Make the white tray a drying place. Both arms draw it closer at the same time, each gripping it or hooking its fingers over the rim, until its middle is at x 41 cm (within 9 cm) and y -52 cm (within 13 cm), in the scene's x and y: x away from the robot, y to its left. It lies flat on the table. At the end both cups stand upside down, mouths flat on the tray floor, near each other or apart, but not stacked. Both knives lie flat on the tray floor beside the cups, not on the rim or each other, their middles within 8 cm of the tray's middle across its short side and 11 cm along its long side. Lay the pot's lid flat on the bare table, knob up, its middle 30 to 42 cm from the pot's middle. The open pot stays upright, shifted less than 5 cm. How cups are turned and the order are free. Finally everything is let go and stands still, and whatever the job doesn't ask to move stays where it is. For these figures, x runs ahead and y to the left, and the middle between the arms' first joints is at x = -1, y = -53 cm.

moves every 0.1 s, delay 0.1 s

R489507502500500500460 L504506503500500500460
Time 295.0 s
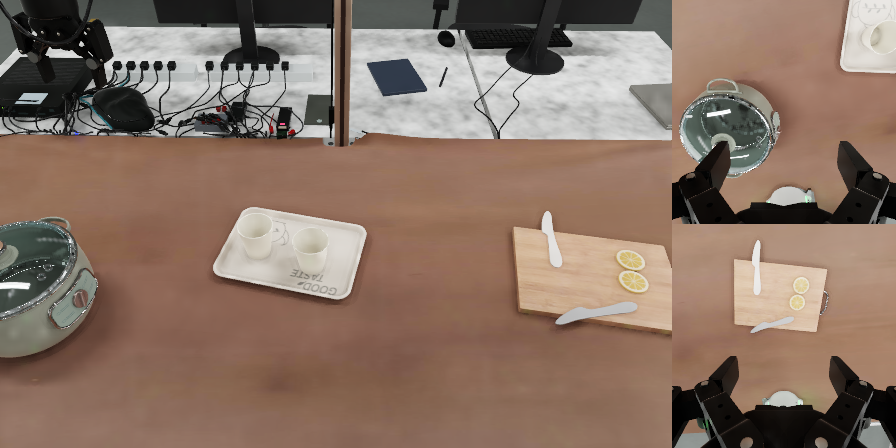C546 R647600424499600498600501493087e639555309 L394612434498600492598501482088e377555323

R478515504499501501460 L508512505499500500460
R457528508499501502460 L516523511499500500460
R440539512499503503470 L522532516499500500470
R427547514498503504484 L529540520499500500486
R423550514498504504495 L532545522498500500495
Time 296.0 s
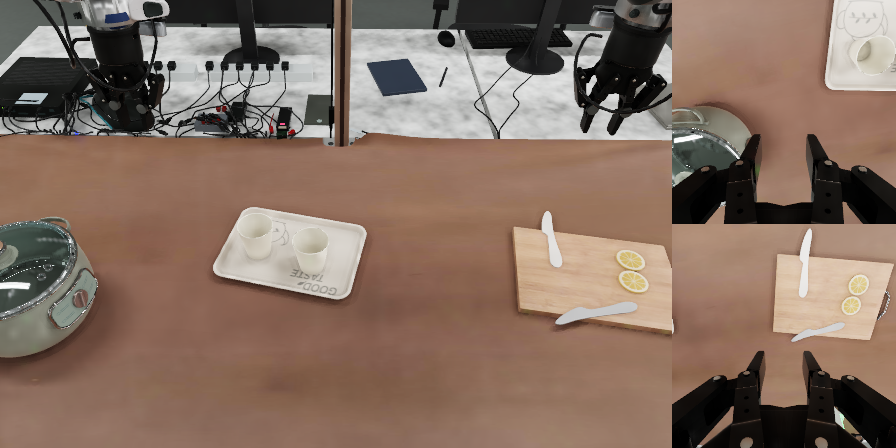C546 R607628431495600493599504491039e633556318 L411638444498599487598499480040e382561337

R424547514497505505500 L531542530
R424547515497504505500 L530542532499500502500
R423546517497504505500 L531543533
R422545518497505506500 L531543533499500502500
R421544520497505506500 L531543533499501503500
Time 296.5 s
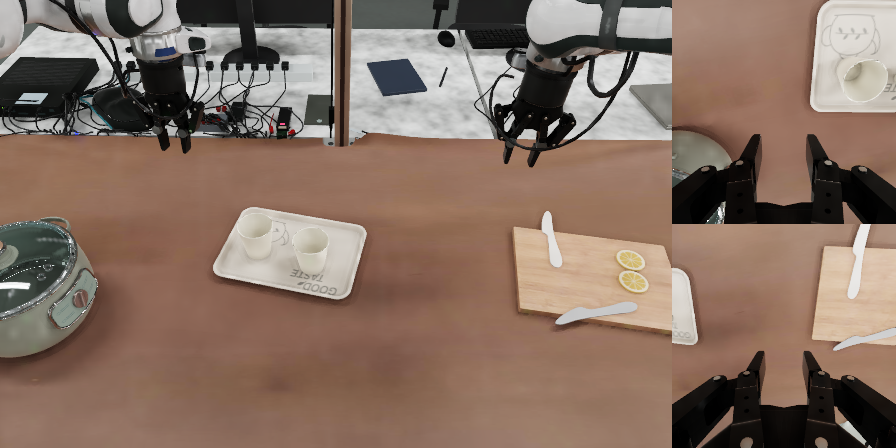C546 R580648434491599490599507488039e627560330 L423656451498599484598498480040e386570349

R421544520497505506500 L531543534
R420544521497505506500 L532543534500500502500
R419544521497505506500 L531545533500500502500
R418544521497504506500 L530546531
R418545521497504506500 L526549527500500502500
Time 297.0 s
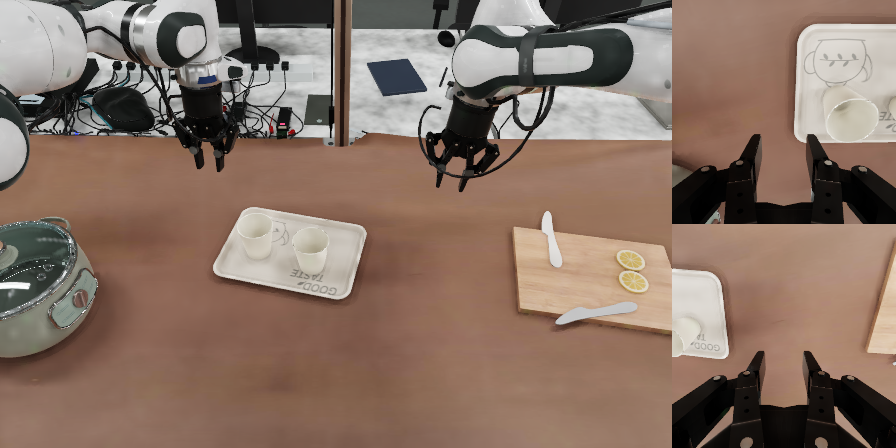C546 R552666439487598487598511484039e618570345 L435674459497598481598498479040e393585362

R419546521497505505500 L522552524
R424552519497505505500 L516554518
R428558516497504505500 L512555514501500502500
R441565511498504504500 L506550509
R451569507498503504500 L502545505
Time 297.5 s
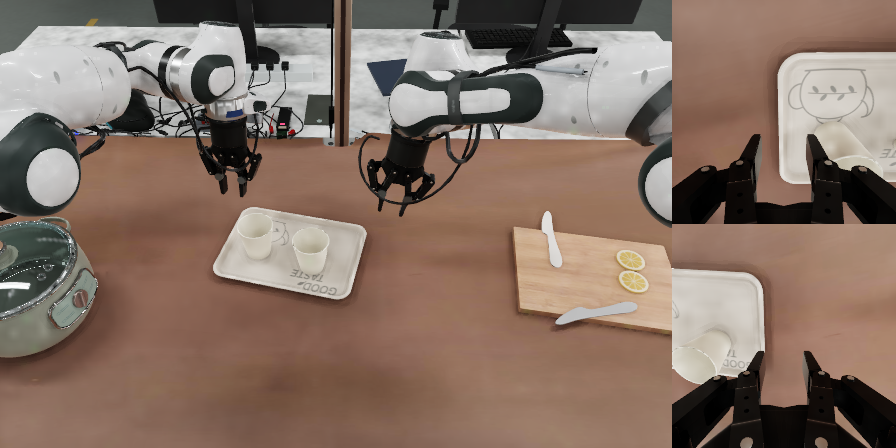C546 R527688442483597484597514481039e606587358 L443696463497598479598498478040e398600370

R465558504499503503500 L499533504
R475545502500503502500 L497524503502500502500
R484522504500503502500 L497512502502500502500
R489505504500502502500 L496504502502500503500
R492494505 L496499503502500503500
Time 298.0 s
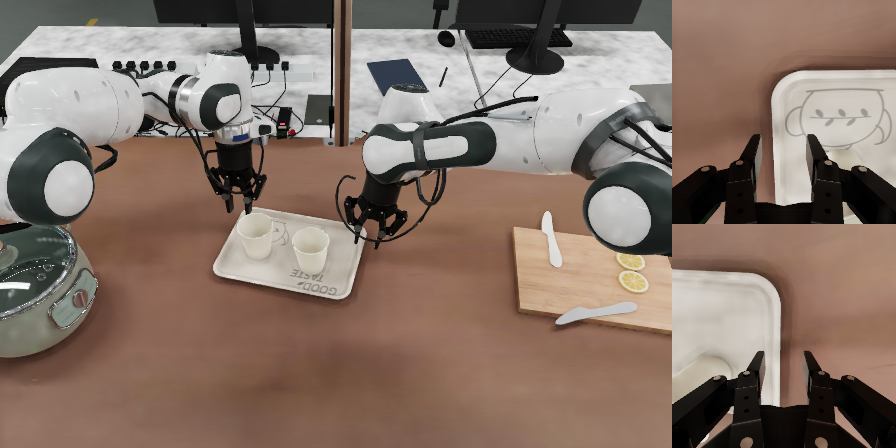C546 R517710441481597483597515480039e599601364 L444708463498598479598498478040e399606372

R493491505 L496497503502500503500
R494492503 L497497503502500502500
R495494502 L497497503502500502500
R495495501 L497497503502500502500
R495495501 L497497502502500502500
R495495501 L497497502502500502500
R495495501 L497498501
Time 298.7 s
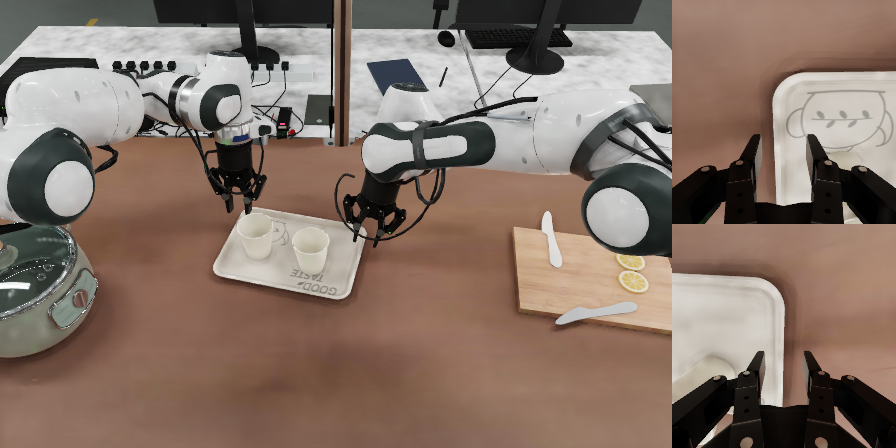C546 R516709442481597484597516480039e599602364 L444708463497598479598498478040e399606372

R495496501 L497498501
R496497500 L497498501
R498499499 L497498500
R499500498 L497498500
R499500498 L497498500
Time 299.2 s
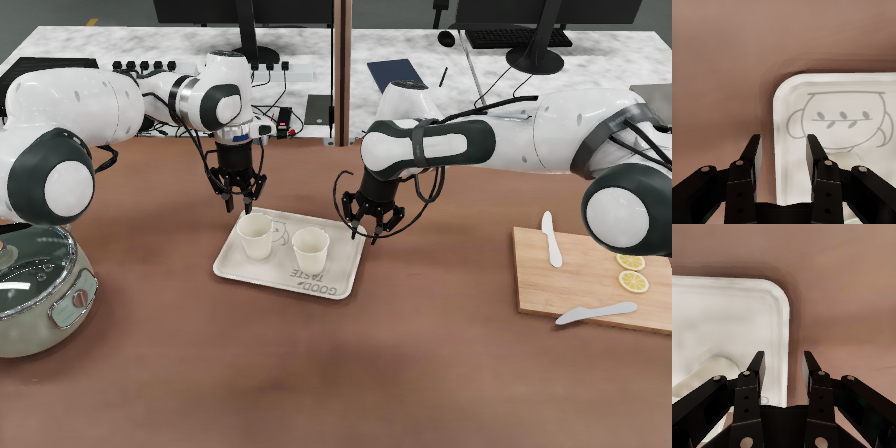C546 R515708443480597485596517480039e599602364 L444708463497598479598498478040e399606372

R499500498 L497498500
R499500498 L497498500
R499500498 L498498500
R499500498 L498497499
L499497498
L499497498
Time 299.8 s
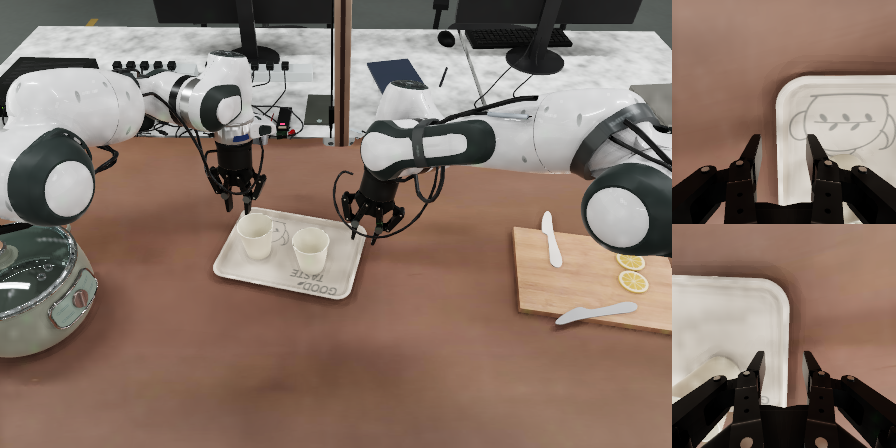C546 R515708443480597484596516479039e599602364 L443709464496598480598499478040e399606372

L499497498
L499498498
L498498498
L499498498
L499498499
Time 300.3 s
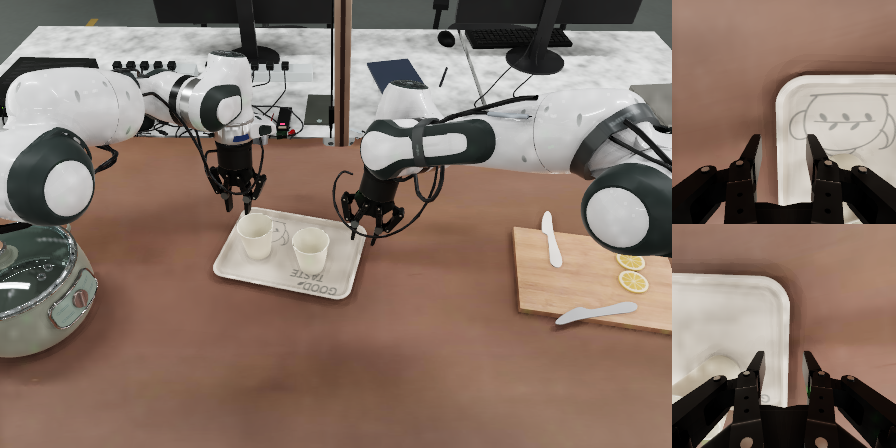C546 R515707442480597484596517479039e598602364 L443708464496598480598499478040e399606372

L499498499
L499498499
L499498499
R499506499 L498505498
R497513498 L498511496
R496519497 L498517495
R495523497 L498521495
R494521499 L498519496
R494517501 L498517498
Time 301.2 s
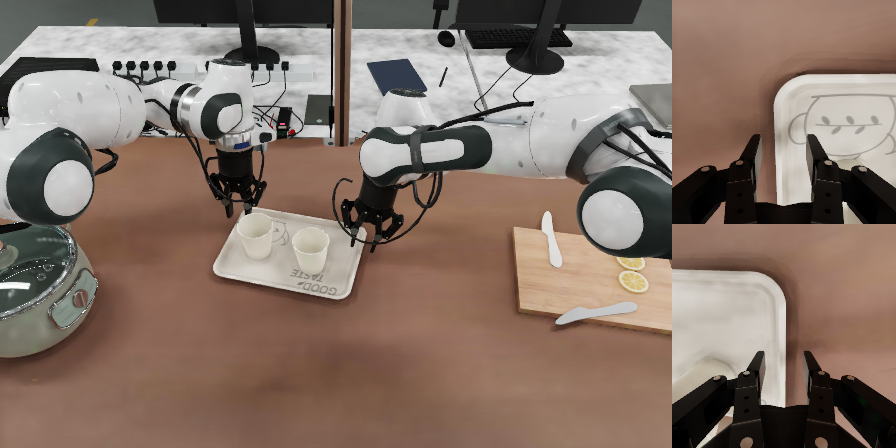C546 R515712440480596482596516479039e598604365 L443713462496598480598500478040e399606372

R495512502 L498514500
R495509503503500500500 L498512501
R495507503503500500500 L498511502
R495507503503500500500 L498511503
R495507503503500500500 L498511503
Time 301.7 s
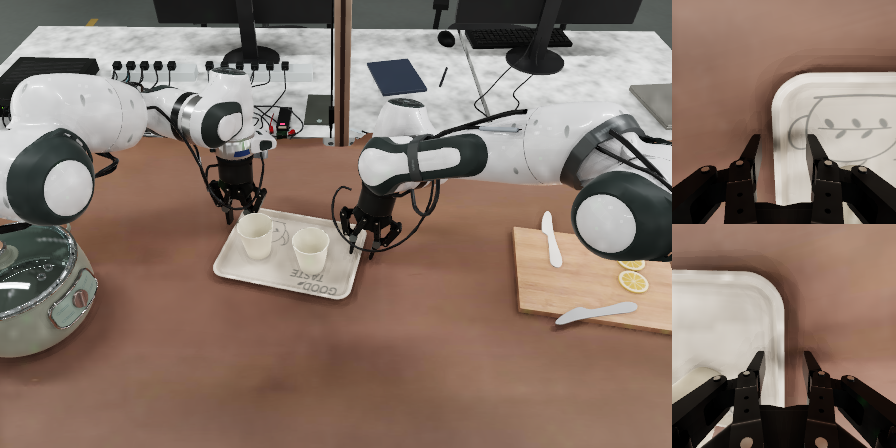C546 R514717440480596481596516478039e597607365 L443716461496598480598500478040e399606372

R495508503503500500500 L498512503
R496506503503500500500 L499510503
R496505503503500500500 L499509504
R496503503503500500460 L499507504500499500460
R497503503503500500460 L499506504500499500460
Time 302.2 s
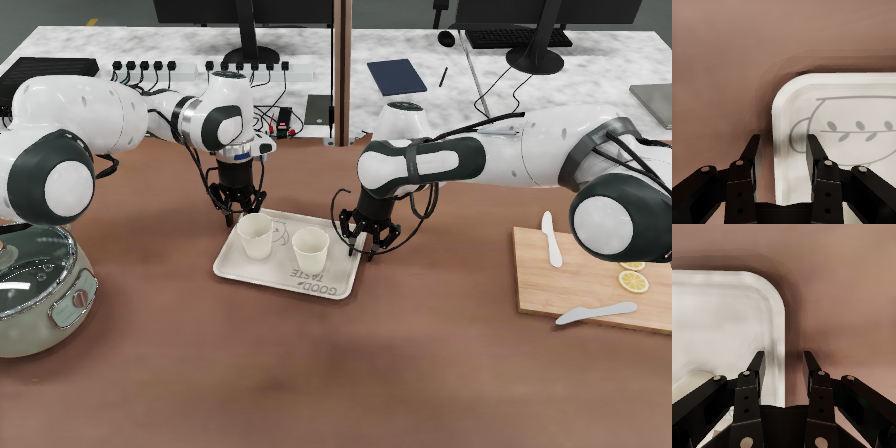C546 R514718440480596481596516478038e597607366 L443718460496598480598500478039e399606372

R497503503503500500462 L499506505500500500462
R497503503503500500477 L499506505500500500478
R499505502503500499488 L500506504500500500486
R499504502503500499488 L500506504500500500487
R499504502503500499488 L500506504500500500487
R499504502 L500506504
R499504502 L500506504
R499504502 L500506504
R499504502 L500506504
R499496502 L500498504
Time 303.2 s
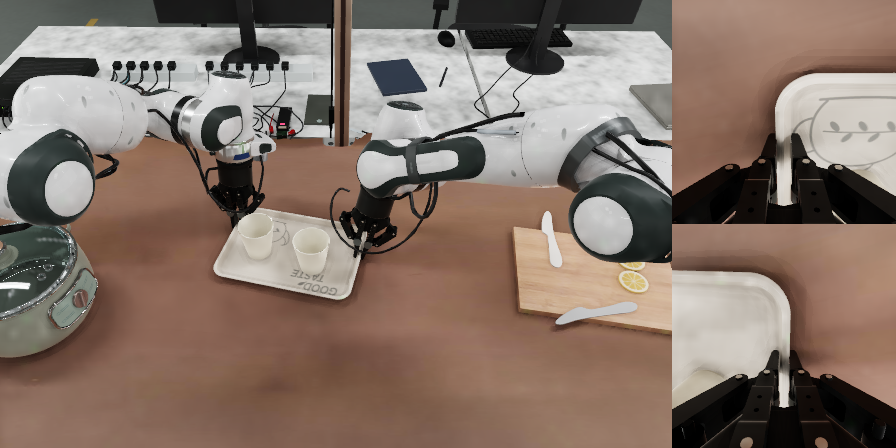C546 R513718440479596482596517478011e597607366 L442718460496598480598500478013e399606372

R499487502 L500489504
R503480500502499499490 L503482499500499500490
R508473496502498499490 L507475493500498500490
R521474486501495499490 L518476475500495500490
R533477477501492499490 L528478458499493500490
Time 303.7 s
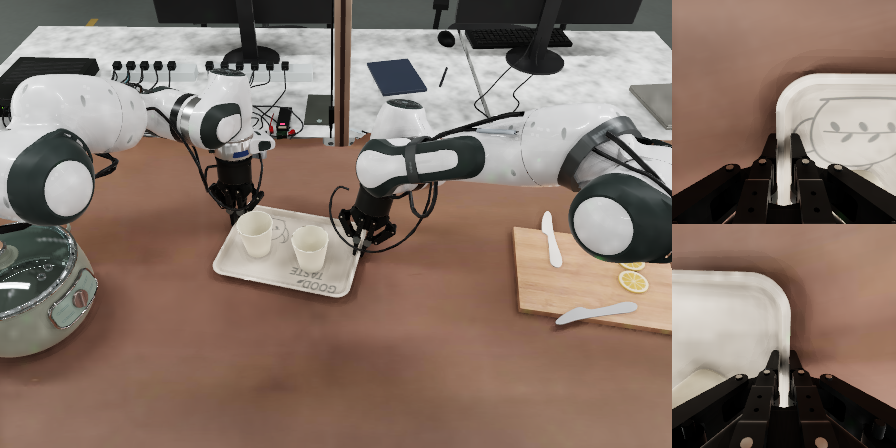C546 R513716441479596483596517478011e597606365 L442716461495598481598500479013e399605371

R543481468500489499490 L537482443499490500490
R548484462500488500490 L542485434499489499490
R548485459500488500490 L543486430499489498490
R546486456500489501490 L542485428498489497490
R544486456500489501490 L540484428498488497490
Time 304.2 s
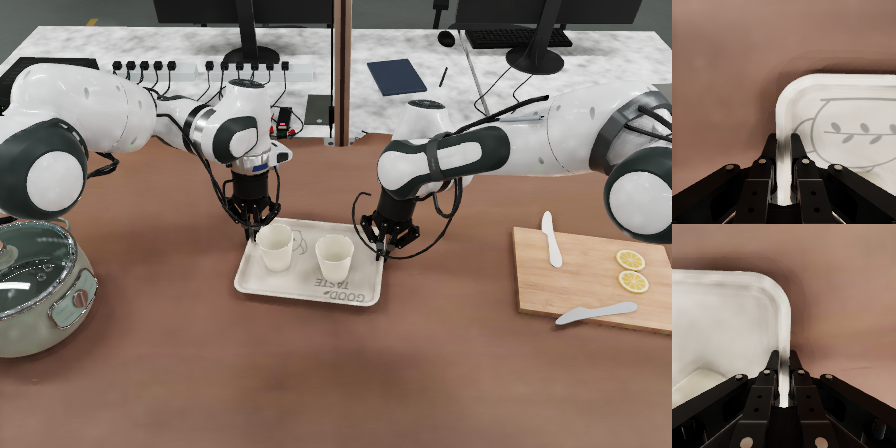C546 R527714434483597482598515490011e603594362 L454715447495598482599503489013e403596366

R542486457500489501490 L540484429498488497490
R534492464500491502490 L532490441498490497490
R526498470500493502490 L525495452499493497490
R515502479500496502490 L515499467499495496490
R508504485500497502490 L508502478498496496490
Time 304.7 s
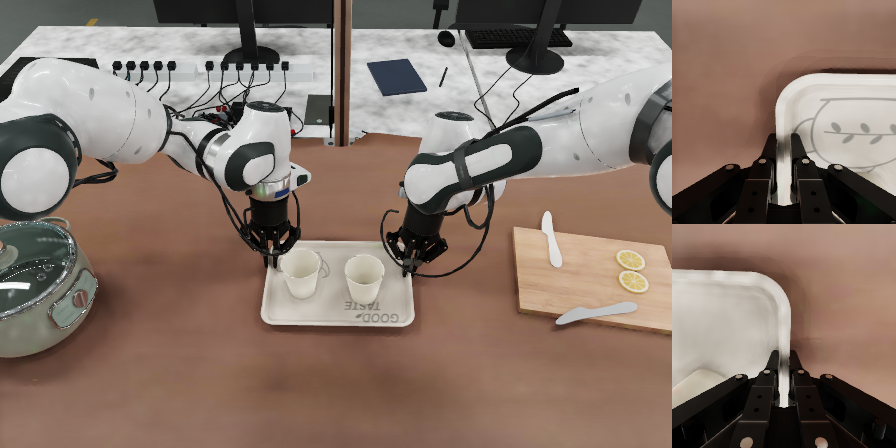C546 R539715424485597480599515500011e609585358 L466716429497598482600503499013e406588359

R504503489 L504501485498497496490
R503502492 L503501486497497497490
R503501492 L503501486497497497490
R503500492 L503501486497497497490
R503499492499498501528 L503501486497497497528
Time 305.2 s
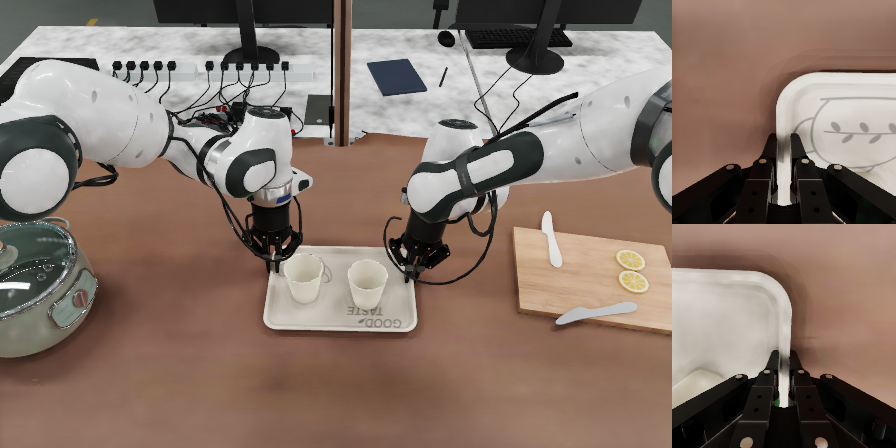C546 R540717423485597481599516501011e609584357 L466717428497598482600503500012e406588359

R503499492499498501528 L503501486497497497528
R503499492498498501528 L503501486497497497528
R502498494499499501518 L503499488498498497517
R503497495499499501506 L503497492499499497500
R503497496 L503496493
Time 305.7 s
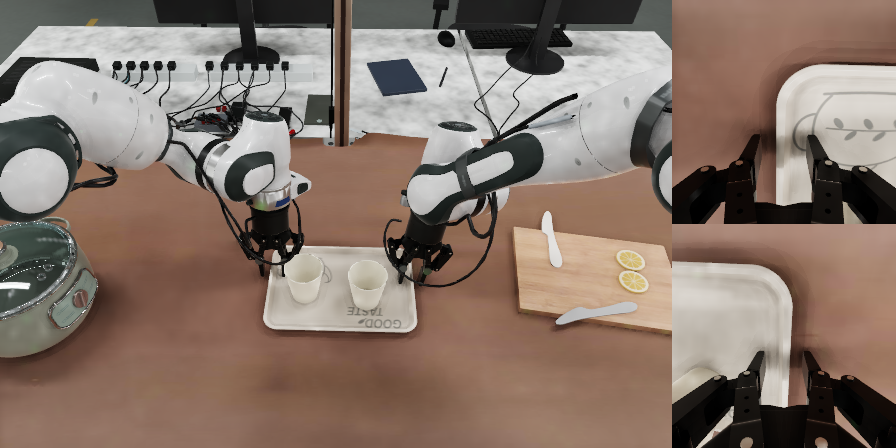C546 R540718422485597480599516501039e609584357 L467719426498598481600502502040e406588359

R503497496 L502496493
R503497496 L502496493
R503497496 L502495493
R503497496 L502495494
R503497497 L502495494
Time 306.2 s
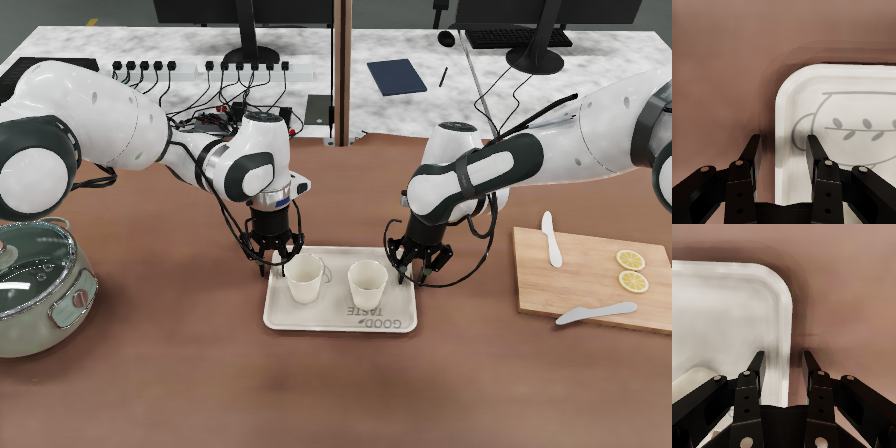C546 R540718421485597480599516501039e610584357 L467719426499598481600501502040e406587358

R503496498 L502495494
R503487498501500499500 L500483494500500499500
R504479498502500498500 L498471494502500499500
R507462498504500495500 L493448495505500499500
R511448497506500492500 L488428495508500499500
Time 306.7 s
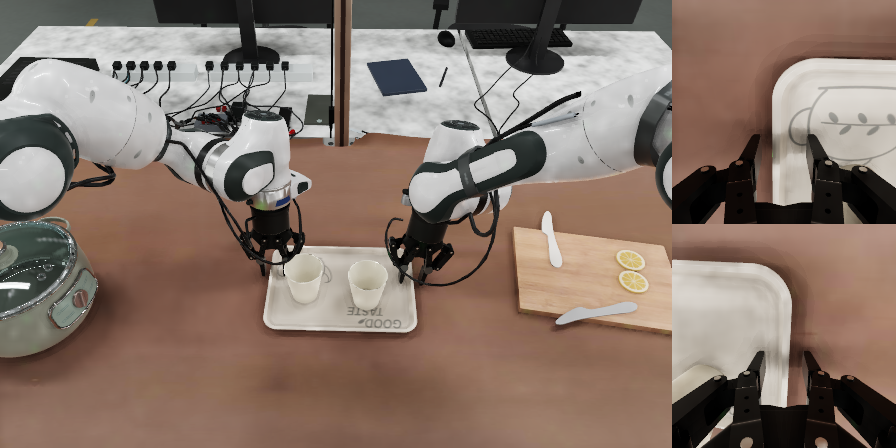C546 R540716422484597480599517502039e610583356 L467716425500598482600501502040e405585357

R515435495508501489500 L484413495509499497540
R519428494509501486500 L480406494509499495540
R510429494508501486500 L480421493505497486540
R500432494506501487500 L481439493500497479533
R479450495500500492500 L483461496497497473521
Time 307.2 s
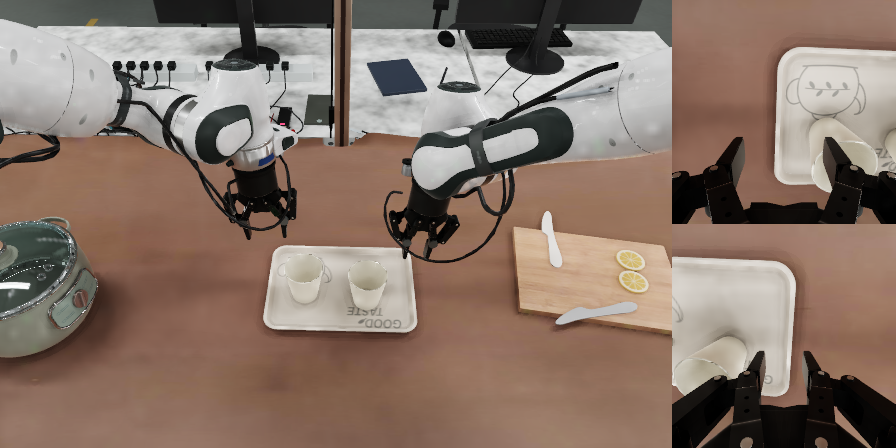C546 R540694421491599487599510503039e612573347 L466688426510599491599491505073e398570345

R462466499496500495500 L484475499496497472509
R448481503493500498500 L488481501497498471500
R438491505490501501500 L493480501498498471500
R430496506488501503500 L496477501499499470500
R427498506487502503500 L496475501501499470500
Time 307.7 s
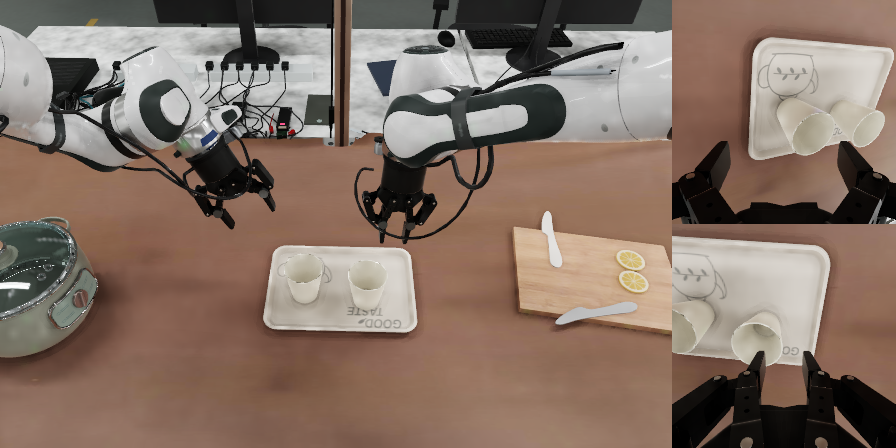C546 R526680417492598481599509505039e607575345 L462679427547587487588454513088e387564340

R427501505487502503500 L496473501502499470500
R427505503487502503500 L496471499502499470500
R441519498490502502500 L497469498504500470500
R454532495493502501500 L498468498505500469500
R471535493496502499500 L498468499507500469500
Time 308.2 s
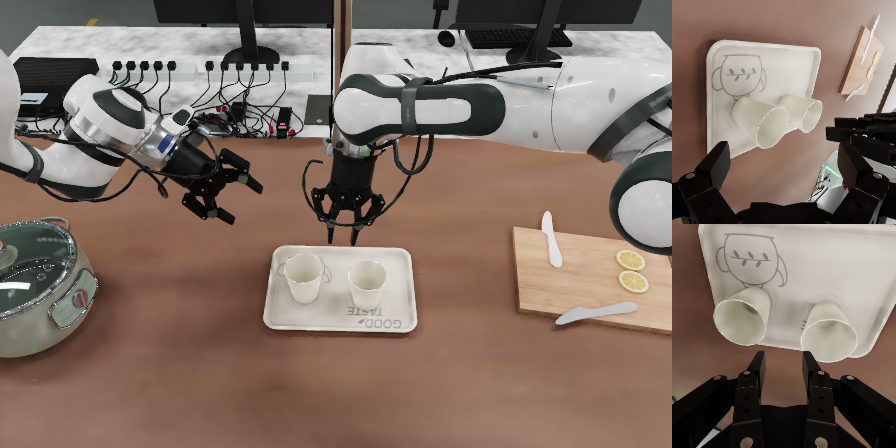C546 R503680415487594468599515504039e597591355 L460674429575565490566426516088e380563341

R483531493498502498500 L498469500508499469500
R490517497500503498500 L498470502509499469500
R493506501501503499500 L499472503510498468500
R495499502501503499500 L500474505511498469500
R496498502501503499500 L500475506511498469500
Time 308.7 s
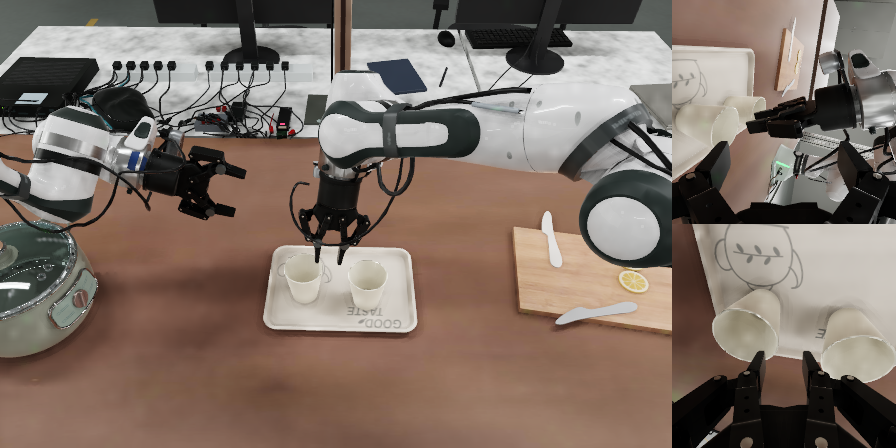C546 R497692413486592464599516504039e592599358 L458664429596529499529405510088e374564343

R497498501500503498500 L500478506509499474500
R497498501500503498500 L500480506508499479500
R497498501500502498500 L501484506506500486500
R498498501500502498500 L502485506505500491500
R498499501500502498500 L503485506504500494500
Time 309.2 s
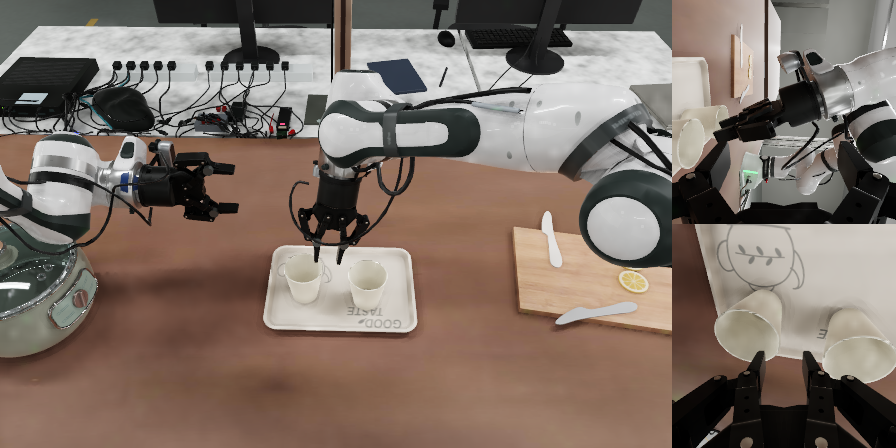C546 R497691413486592464599517504039e592599358 L457661429600505502505400504088e369568348

R498499501500502498500 L503485506504500495500
R498499501500502498500 L503485506504501495500
R498499501500502498500 L502486505504501495500
R498499501500502498500 L502486505504501495500
R498499500500502498500 L502487506504501495500
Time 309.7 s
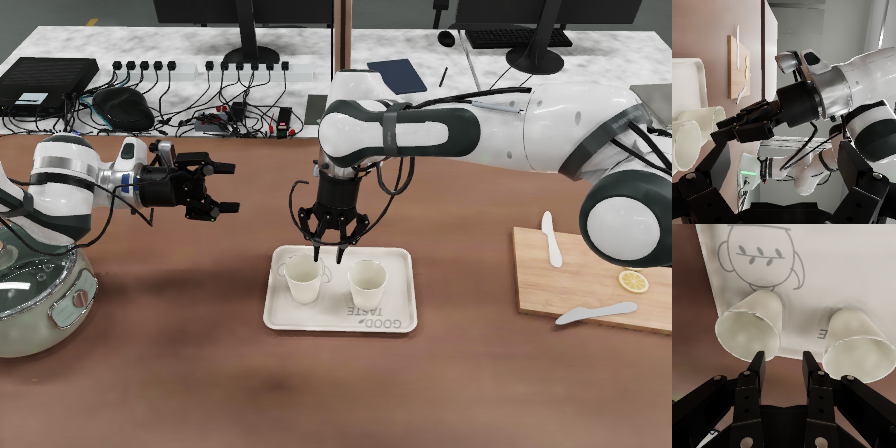C546 R496691413486592465599517503039e592599358 L457660429600504503504400503088e369569349

L501487506503501495500
L501487506503501496500
R500502500 L501487506503501496500
R501503501 L501487506503501496500
R501503501 L501487506503501496500
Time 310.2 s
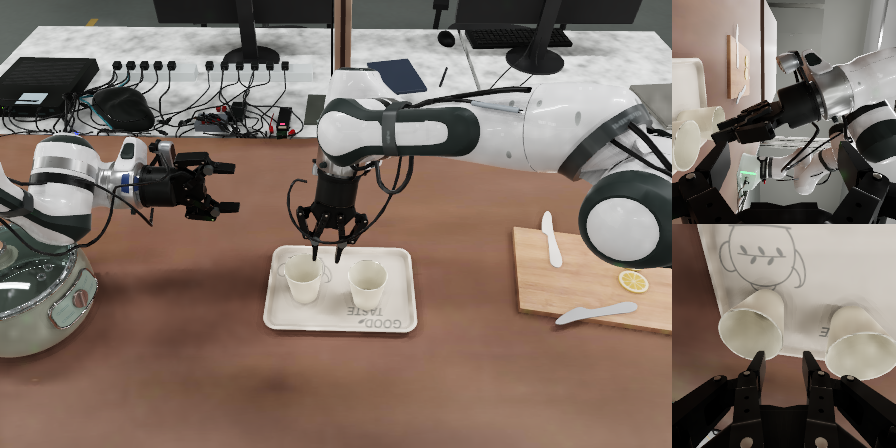C546 R496690413486592464599516502039e592599358 L457660429600504503504400503088e369569349

R501502502 L501487506503501496500
R501502502 L501490505503500496500
R501501502 L501494504502500497500
L501498502
L502500502
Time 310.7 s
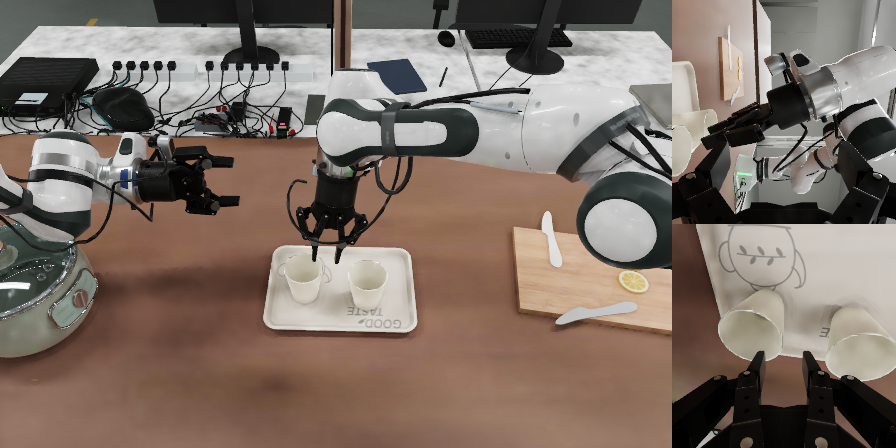C546 R496691413486592464599516502039e592600358 L457657430600501502501400501088e368569349

R501501501 L502500502
R501501501 L502500502
R502501501 L501500502
R502501501
R502501501
R502501502
R502501502
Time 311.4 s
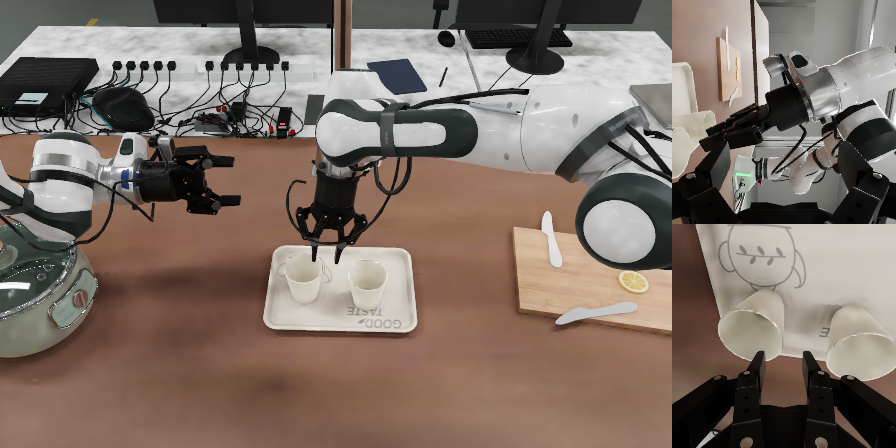C546 R496691413486592464599516502039e592600358 L458657430600500502500400501088e368569349

hold
hold
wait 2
R498500509
R496500517
R496501516
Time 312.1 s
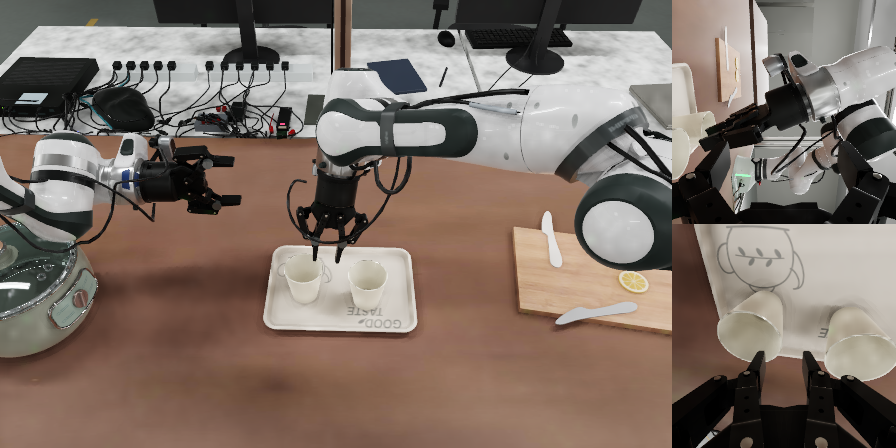C546 R496691414486592464599515502039e591601358 L458657431600500502500400500088e368569350

R496503513
R498504508
R499503504
R500500503
R501499502
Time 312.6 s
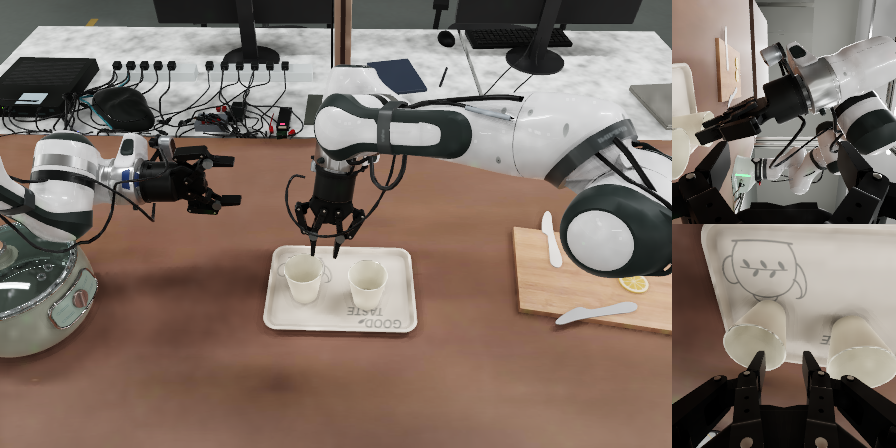C546 R495691417486592464599516501039e590606360 L458657431600500502500400500088e368569350

R501499502
R502500502
R502500502
R502500502
R502500502
R502500502
R502501502
R502500502
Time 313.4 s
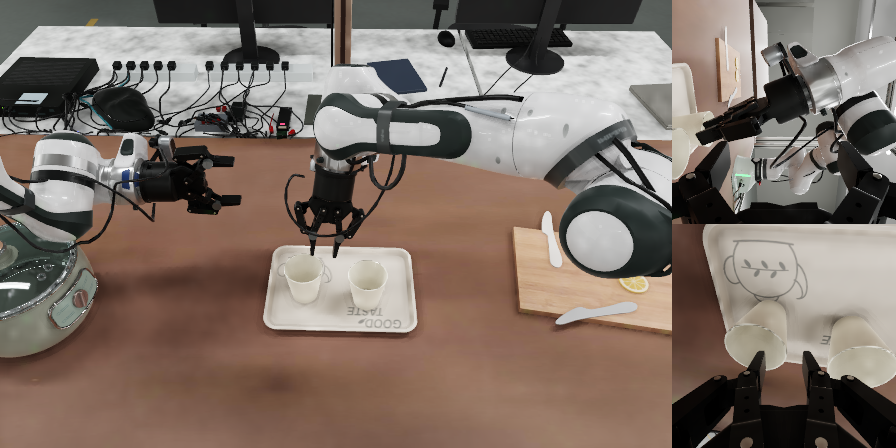C546 R495691417486592464599516502039e590606360 L458657431600500502500400500088e368569350

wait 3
R500509497
R498517494
R497527490
R495533489
R495534488
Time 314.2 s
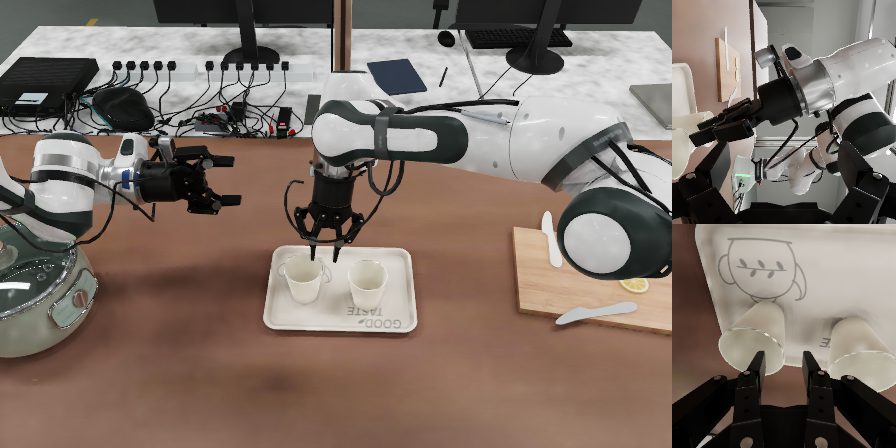C546 R495695416487592464599515502039e589607360 L458657431600500502500400500088e368569350

R496532489
R498521493502500501460
R500511496502500501460
R501503499502500501462
R502500500501500501478
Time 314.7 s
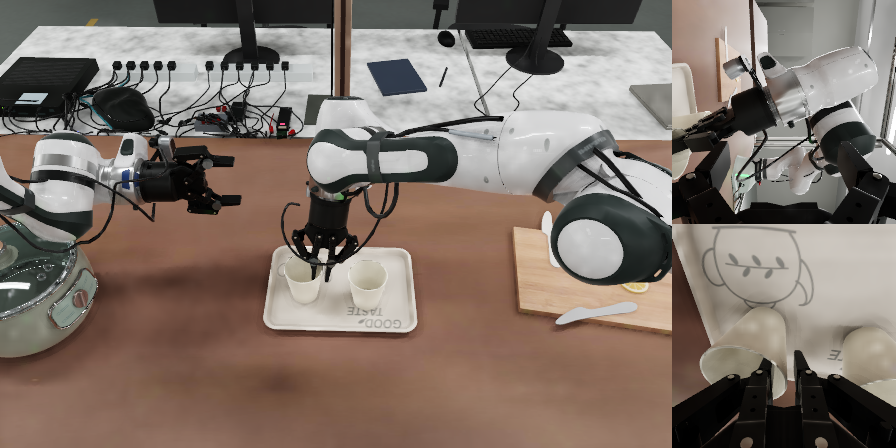C546 R493704412487592464599514502015e588609359 L458657431600500502500400500088e368569350

R502500500501500501491
R502500500501500501491
R502500500501500501491
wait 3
R502500499
R504486499
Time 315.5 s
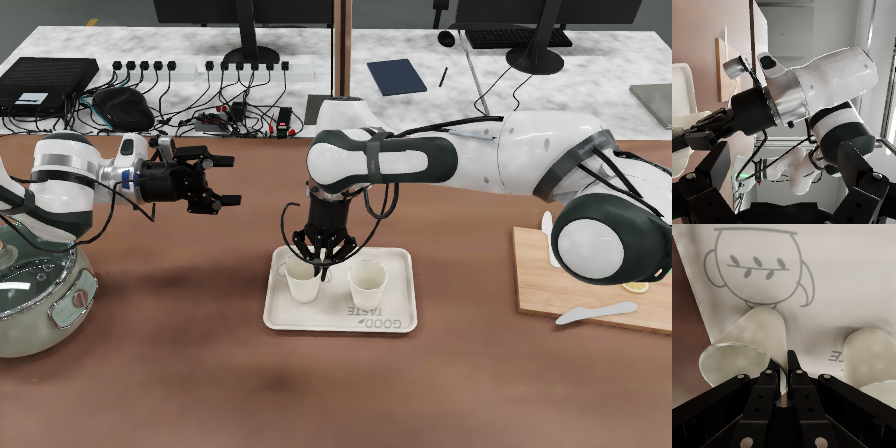C546 R493704413487593465599515502008e588608359 L458657431600500502500400500088e368569350

R506473499
R509448500499500503491
R513427500497501505491
R515430499491502513491
R515442498485504521491
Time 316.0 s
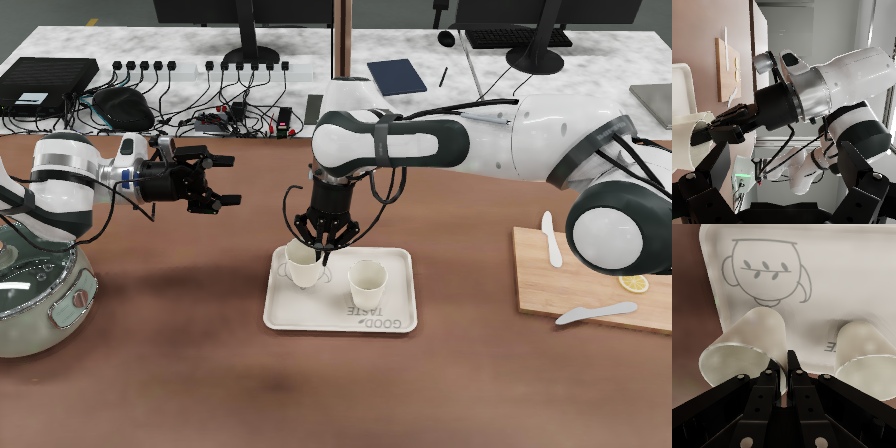C546 R494692416484593467598518501008e591602359 L458657431600500502500400500088e368569350

R514463499482504527491
R513479501481505530491
R508486503483505532491
R504486502484505532491
R501483503487505533491
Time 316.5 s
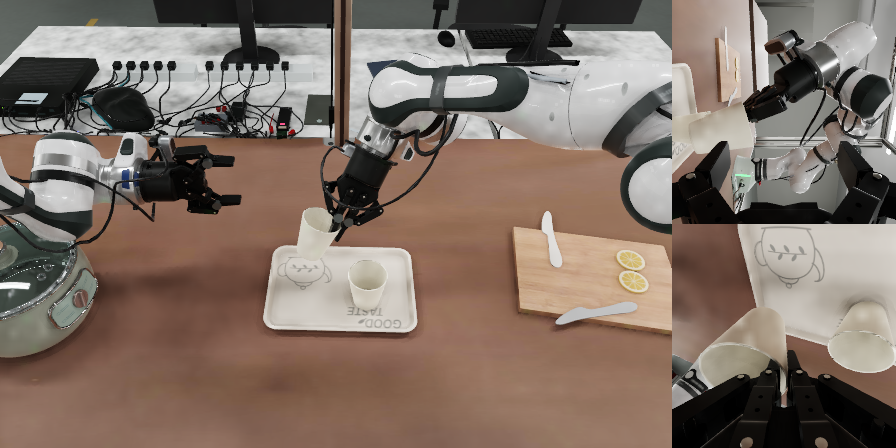C546 R500681419454575453588547490008e606594363 L458657431600500502500400500088e368569350

R499480505489505535491
R498479508492505536491
R498479511494505537491
R498479513498506537491 L507500500
R499478515500506538491 L513500500
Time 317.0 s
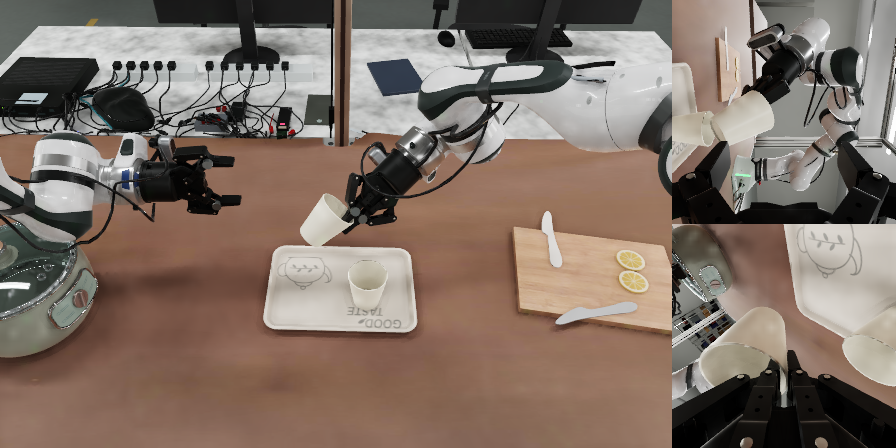C546 R504677421428547449562576480008e619595369 L458657430600500502500400500088e368569350

R499477516504506537491 L525500501
R500476517506507537491 L535502501
R500475519509507536491 L547503502
R500475519510508536491 L554504503
R501475520510508536491 L557504506
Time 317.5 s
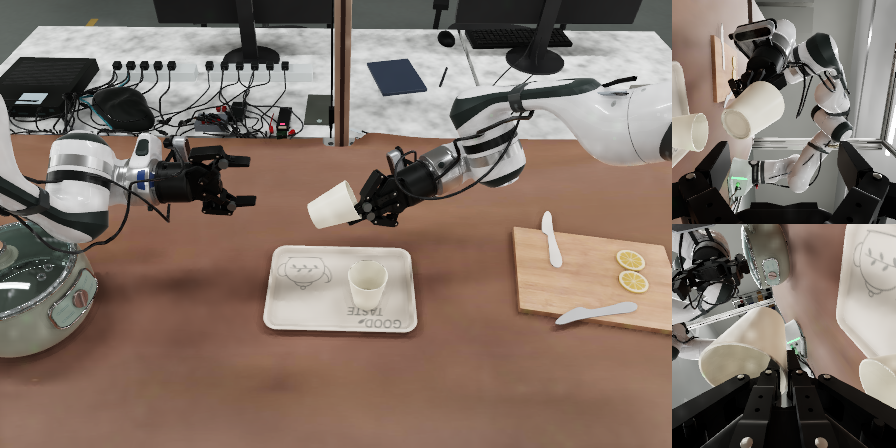C546 R506673425412518456526595486008e630601374 L467656429600500502500400501088e371569350

R502474519510508535491 L558504509
R503475518508506531491 L553505512
R503475517506506527491 L548506513
R501477517503505520491 L538507514
R499478517501504515491 L530508515
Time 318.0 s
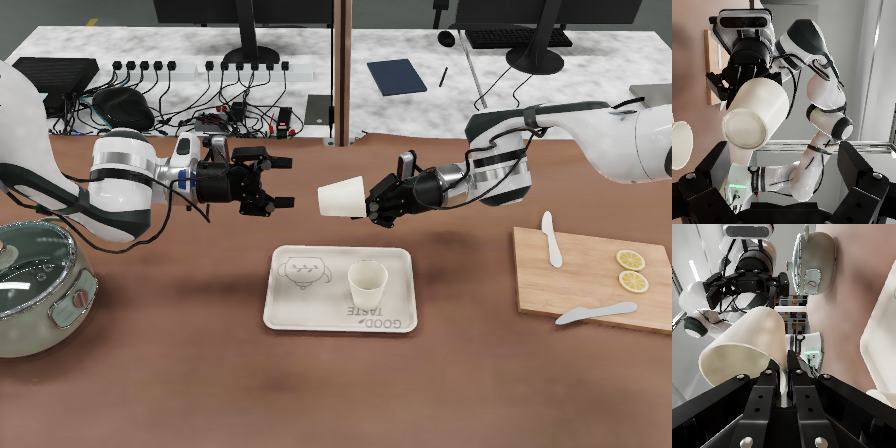C546 R508671427408496461496600499008e637609377 L485655427600502502502400501088e377570351

R497479516499503511491 L520508515
R497479515499503509491 L514507514
R497480514498503508491 L510507513
R498482513498503508491 L509506512
R498483513498503508491 L509506512
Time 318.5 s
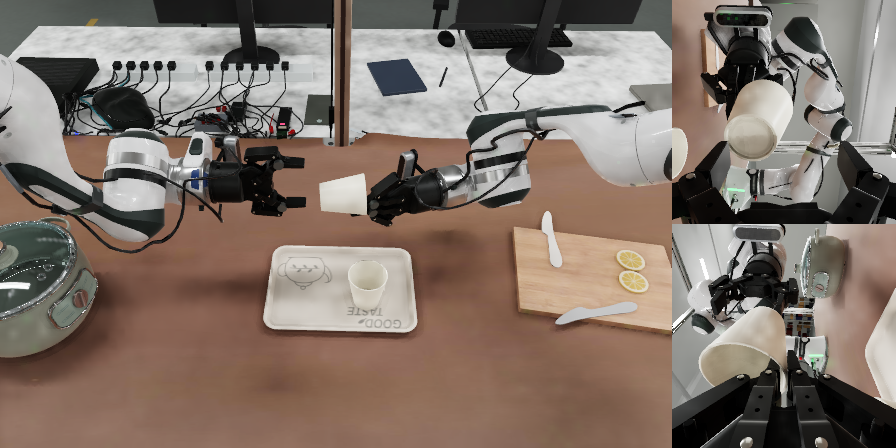C546 R508670428408493461492600501008e638611378 L489656428600501502501400501088e379572352

R498483513498503508491 L509506512
R498483513498503508491 L509506512
R498483513498503508491 L509506511
R498483513498503508491 L509506511
R499486511499502507491 L508506510
R500491508499502505491 L507506508
R501496505499501503491 L506505507
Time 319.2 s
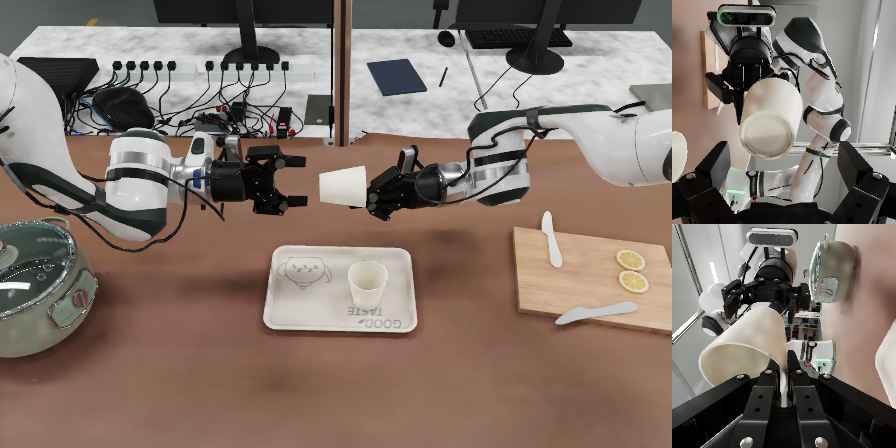C546 R507667430408488463487599500008e638612378 L490656429600501502501400501088e379572353

R501498503 L506505507
R501498502 L506505507
R501497501 L506505507
R500497501 L506505507
R500498500 L506505506
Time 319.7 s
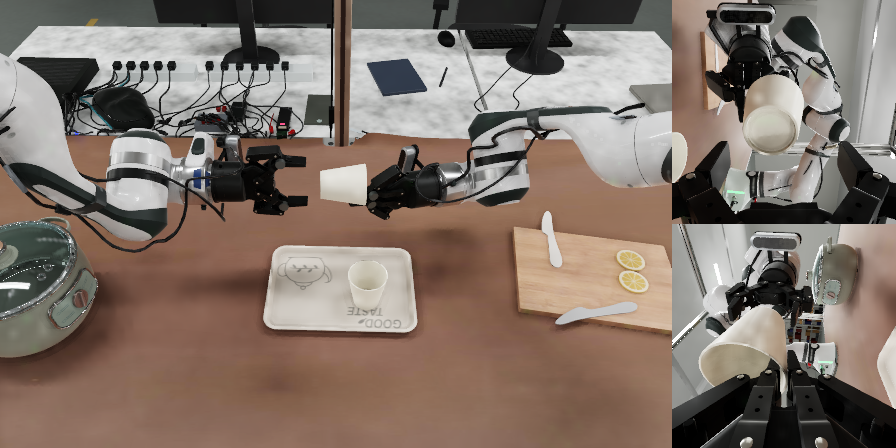C546 R507666431408487464486599499008e638613379 L490656430600501502501400501088e379573354

R500498500 L506504506
L504503504
L503502503
L502501502
L501500502
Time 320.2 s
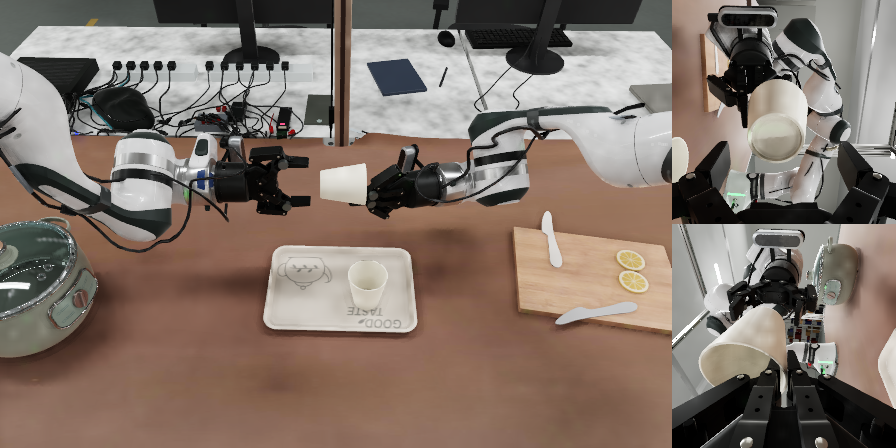C546 R507666431408487464486599499008e638613379 L491657431600500502500400501088e379574355

L501500501
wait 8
L508501501
L515501501
L522501500
L526502500
L525502500
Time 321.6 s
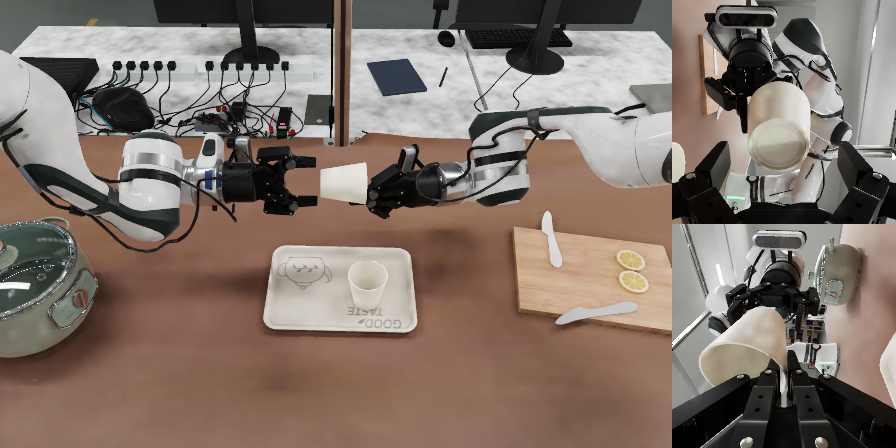C546 R507666431408486464485599499008e638613379 L496657431600500503500400501088e381575356

L522502501
L513501502500500499460
L506500503500500499460
L501500503501500499460
L499499502501499500460
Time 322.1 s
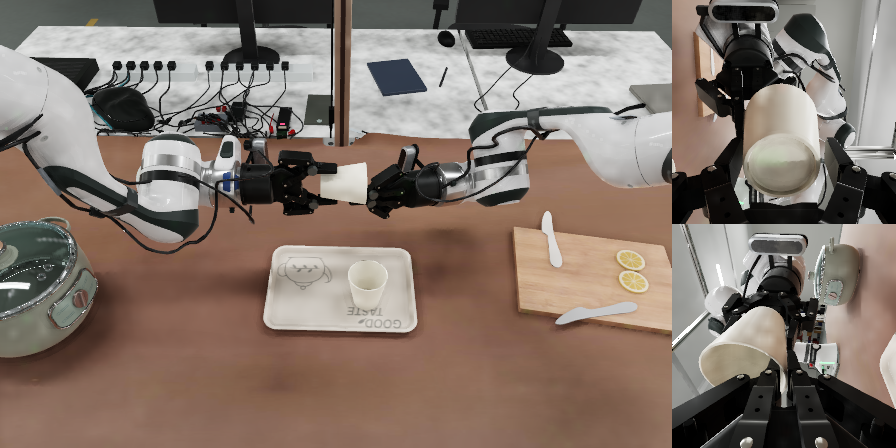C546 R507666431408486464485599499008e638613379 L503658431600500502500400501065e384577358

L499498501501500499460
L499498501501500500460
L499497501500500500460
L499498501
L499498501
L499498501
L499498501
R500501499500500500523 L499498501
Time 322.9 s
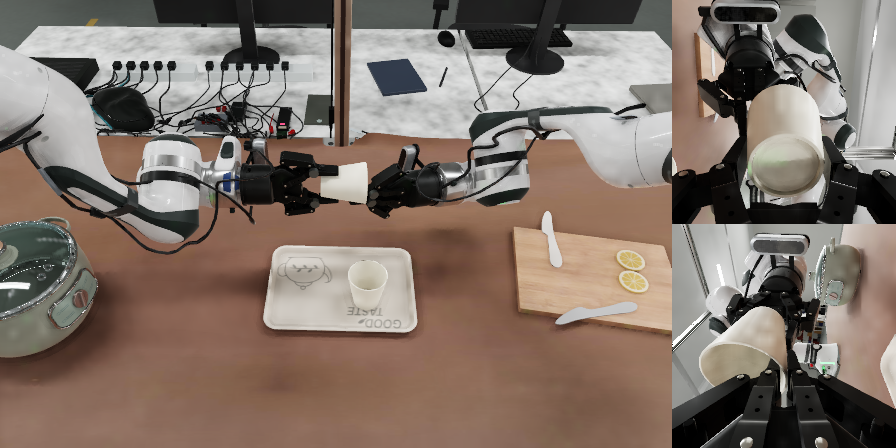C546 R507666431408485464485599499008e638613379 L503659431600500502500400501061e384577358

R500501499500500500523 L499498501
R500501499500500500523 L499498501
R500501500500500500512 L499498501
hold
hold
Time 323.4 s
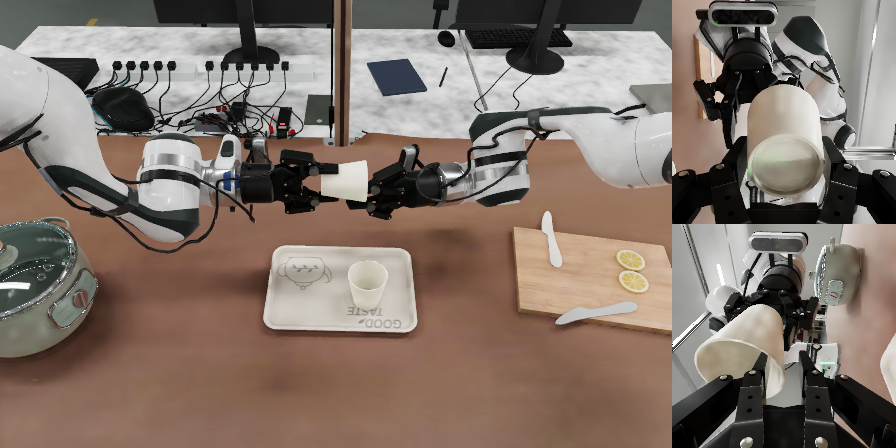C546 R507666431408485464485599499031e639613379 L503658431600500503500400500061e383577358

L498500499
L498500499
L498500499
L498500499
L498500499
R513500500 L485501498
R526500501 L472501498499500502490
R543502499499499494508 L469507495497502511490
R557504496498498488508 L470512490494504520490
R548506490497496478507 L477515486492505529490
R535507483495495469500 L483513484492505533490
